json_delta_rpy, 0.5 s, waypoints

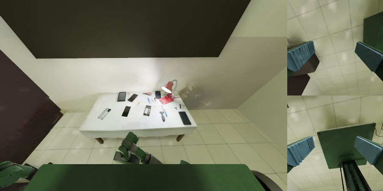R 255 97 49, 0 -1 -100, -14 -99 1, 86. L 190 602 46, 0 0 -100, -26 -97 0, 86. Base. Camera 139 1 786, 75 0 -66, 0 -100 0

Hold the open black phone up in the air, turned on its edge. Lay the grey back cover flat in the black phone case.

{"left": {"position": {"x": 0.1, "y": 0.1, "z": 0.0}}, "base": {"forward": 25.4, "left": -5.3, "turn_left": -0.3}}
